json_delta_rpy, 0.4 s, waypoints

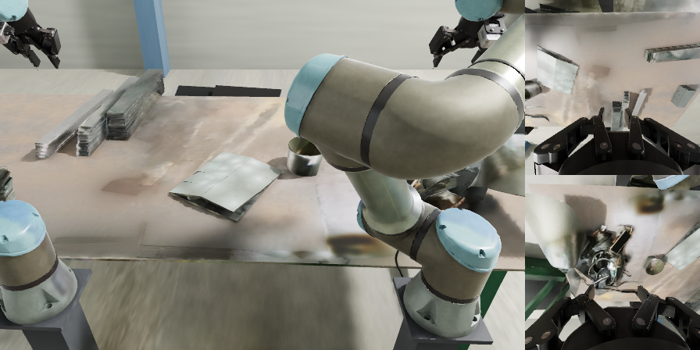R 376 -497 422, 48 1 -88, -1 100 0, 87. L 375 489 419, 46 -2 -89, 2 100 -1, 45. Camera -555 -77 729, 83 3 -56, 4 -100 0

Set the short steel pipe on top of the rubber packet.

{"right": {"position": {"x": 92.3, "y": 39.0, "z": -73.8}, "rotation": {"roll": 8.2, "pitch": 9.3, "yaw": -0.9}, "grip": 1.00}, "left": {"position": {"x": 0.2, "y": -0.1, "z": -0.3}, "rotation": {"roll": 0.1, "pitch": 0.0, "yaw": 0.1}}}
